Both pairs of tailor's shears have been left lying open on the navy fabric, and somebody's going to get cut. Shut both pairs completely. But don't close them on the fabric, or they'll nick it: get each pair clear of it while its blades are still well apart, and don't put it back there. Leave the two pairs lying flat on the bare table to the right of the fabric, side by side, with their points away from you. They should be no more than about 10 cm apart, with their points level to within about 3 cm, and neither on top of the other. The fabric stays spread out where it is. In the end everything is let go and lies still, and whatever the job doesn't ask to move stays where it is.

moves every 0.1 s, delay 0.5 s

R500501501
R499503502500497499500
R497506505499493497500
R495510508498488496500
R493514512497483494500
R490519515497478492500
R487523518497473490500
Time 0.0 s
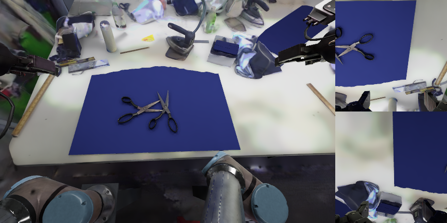C564 R592587331499587549400501497087 L410590324499588547400500499087

R484528521496468489500
R480533523496463487500
R475537525496459486500
R471542526496455485500
R466546527496452485500
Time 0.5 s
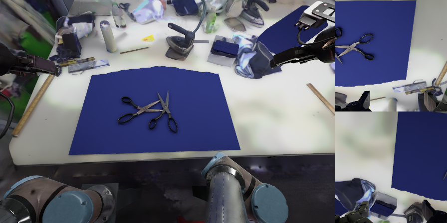C564 R591590333497588547401505484087 L410590324499588547400500499087

R461550527496449484500
R456553526496446484500
R452556525496443483500
R447559522497440483500
R443562519497438483500
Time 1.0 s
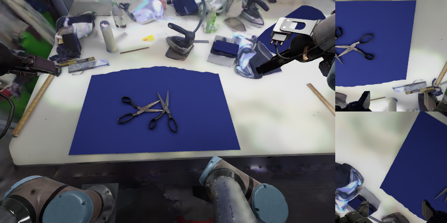C564 R585600340492591541416516448087 L410590324499588547400500499087

R440565515497437484500
R437567511497436484500
R434568507497436485500
R433568502498435485500
R432568498498435486500
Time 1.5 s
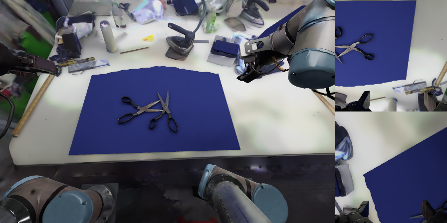C564 R570617349487595529468524408087 L410590324499588547400500499087

R432568493498436487500
R433567488498437488500
R435566484498438489500
R437564480498440490500
R441562478498443490500
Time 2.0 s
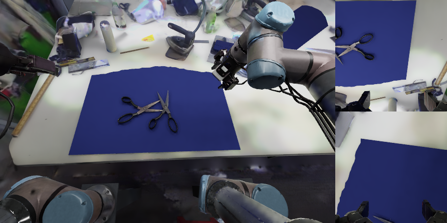C564 R553635352487597519529522407087 L410590324499588547400500499087

R445558475498446491500
R449555474498449492500
R454551473497453492500
R459546474497457493500
R464541475498461494500
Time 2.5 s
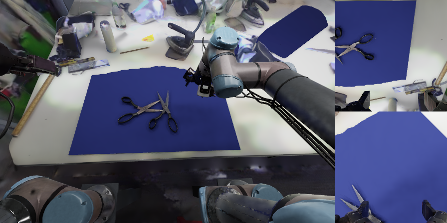C564 R533655349490599509582513444087 L410590324499588547400500499087

R469536477498466495500
R475530480498471496500
R480524483499477497500
R486517488499484498500
R491511492499490499500
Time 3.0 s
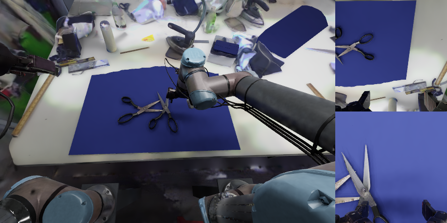C564 R518671341496600503600504493087 L410590324499588547400500499087

R495507495499494499500
R497504497500497499500
R499502499
hold
hold
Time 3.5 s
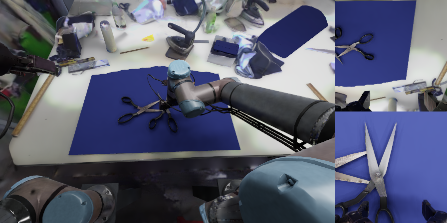C564 R510679336499600500598501521087 L410590324499588547400500499087

hold
hold
hold
R496503498
R489508494500501500500
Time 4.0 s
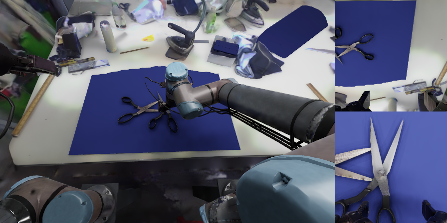C564 R509680335500600500597500525087 L410590324499588547400500499087

R485511492
R487509493
R491507495
R495504497
R497502498
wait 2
R500501500500501501460
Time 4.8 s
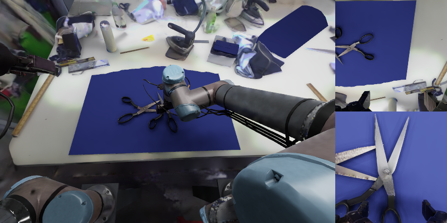C564 R507682333500600500597499524087 L410590324499588547400500499087

R500502500500501501460
R500503500500501501460
R500503501
R500502501499500500464
R500503501499500500480
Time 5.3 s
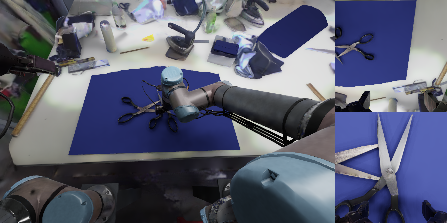C564 R506683333501600500597499524087 L410590324499588547400500499087

R500503501500500500488
R500503501500500500488
R500503501
R501503501
R501504500
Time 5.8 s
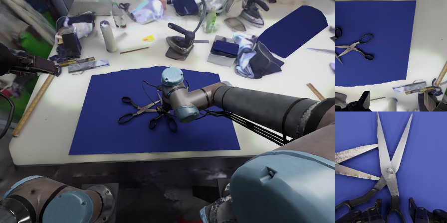C564 R506684333500600500597500523047 L410590324499588547400500499087

R501504500
R501504500
R501504501
R501504501
R500504501
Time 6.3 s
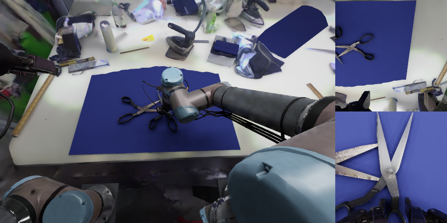C564 R505685333500600500597500523035 L410590324499588547400500499087

R500504501
R500504501
R500504500
R501504500
R501504500
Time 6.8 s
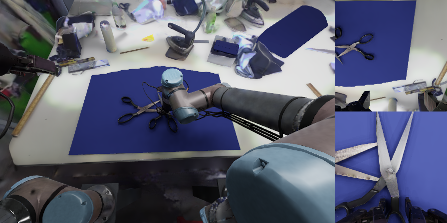C564 R506686333500600500597500523035 L410590324499588547400500499087

R501504500
R500504500
R500504501
R500504501
R500504501
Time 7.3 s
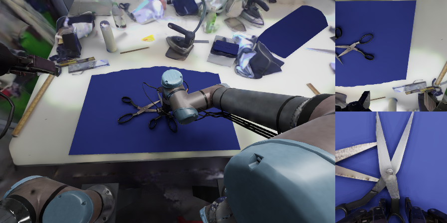C564 R506688333500600500597500523035 L410590324499588547400500499087

R501504500
R501504500
R501504500
R500500500
R500500500
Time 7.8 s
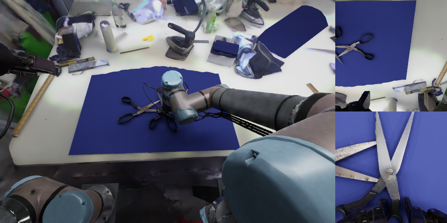C564 R506689333500600500597500523035 L410590324499588547400500499087

R500498500
R500498500
R500497500
R500496500
R500495500
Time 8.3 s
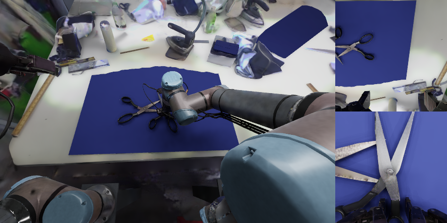C564 R505690333500600500597500523035 L410590324499588547400500499087

R500495501
R500495501
R500496501
R500498501
hold
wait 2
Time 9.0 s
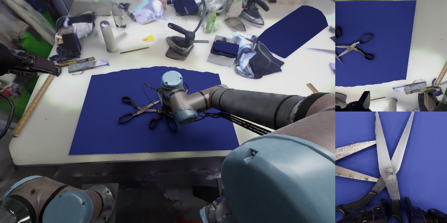C564 R506689333500600500597500523035 L410590324499588547400500499087

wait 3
R501499501500499500465
R501499501500499500465
R501499500500500500465
hold
R500499500500500500481
R500500500500500500485
R500500500500500500485
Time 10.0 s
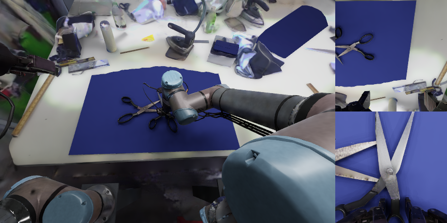C564 R506689333500600500597500524035 L410590324499588547400500499087

R500500500500500500485
R500493500
R500487500
R500464500
R499443501
R499449501
R500460500
R500476500
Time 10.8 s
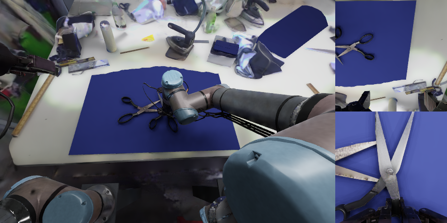C564 R506688333500600500597500524015 L410590324499588547400500499087

R500488500
R500494500
R499497501
hold
hold
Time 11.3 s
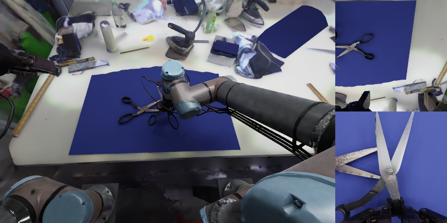C564 R506676333500600500597500524015 L410590324499588547400500499087

hold
hold
hold
hold
R504501502
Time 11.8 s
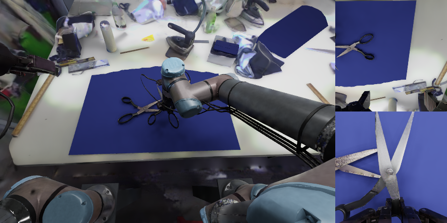C564 R506673333500600500597500524015 L410590324499588547400500499087

R514502510
R530503522
R551504535
R574506548499501500490
R597507557
R621508561500502500490
R600506548
R616506545
R634507540500502500490
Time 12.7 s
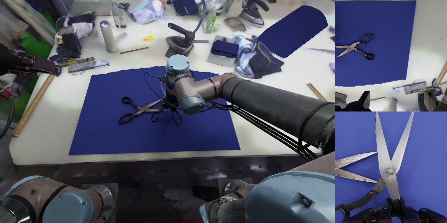C564 R512674338500600500597500524015 L410590324499588547400500499087

R610506530
R632507525
R649508515500502500490
R622507509
R641508498
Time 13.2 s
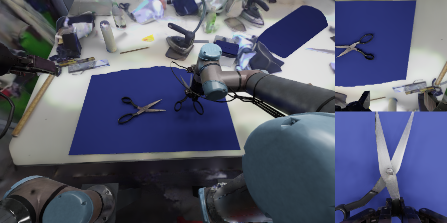C564 R543676353500600500597500522015 L410590324499588547400500499087

R604506495
R625507484500502500490
R641508471
R616506473
R628507460
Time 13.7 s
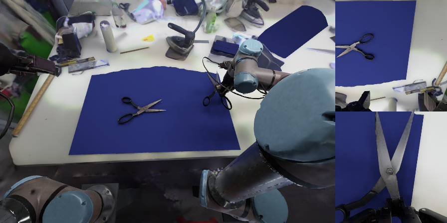C564 R582678360500600500598500520015 L410590324499588547400500499087

R631507447500502500490
R604506455
R607507444
R603507438
R602507431
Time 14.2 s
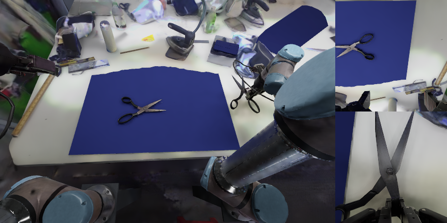C564 R620680355500600500598500519015 L410590324499588547400500499087

R593506430500501500490
R577506437
R556504451
R536503467
R520502481
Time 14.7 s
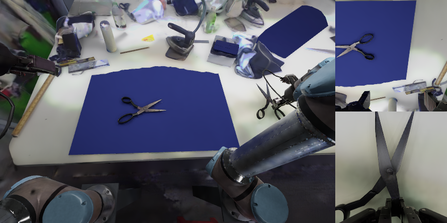C564 R653682340500600500598500517015 L410590324499588547400500499087

R511501490
R505501495
R503500497
R501500498
hold
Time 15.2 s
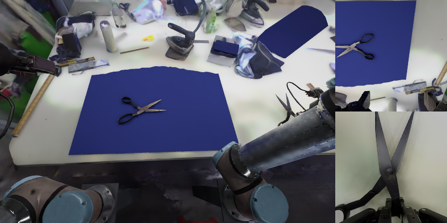C564 R675683323500600500599500517015 L410590324499588547400500499087

hold
hold
hold
hold
R499506500
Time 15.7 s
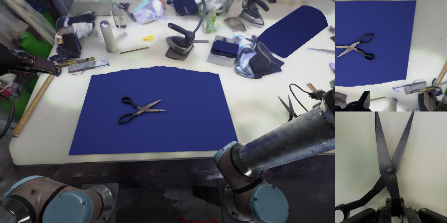C564 R677683321500600500599500517015 L410590324499588547400500499087

R499512500
R499516501
R500518501
R500518501
R500516500
R499514500
R499510500500500500514
R499507500500500500513
R500504500500500500513
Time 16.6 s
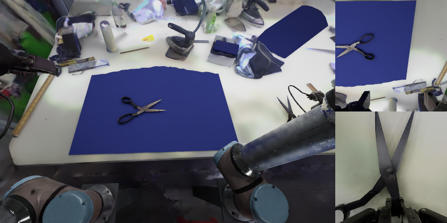C564 R677686321500600500599500517015 L410590324499588547400500499087

R500503501500500500513
R500502500500500501506
hold
R500490500
R499480500
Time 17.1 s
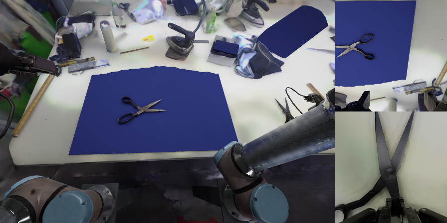C564 R677690321500600500599500517018 L410590324499588547400500499087

R496480504500504500540
R494481508500508499540
R492486511500511499540
R492491510500510499540
R492494510500511499532
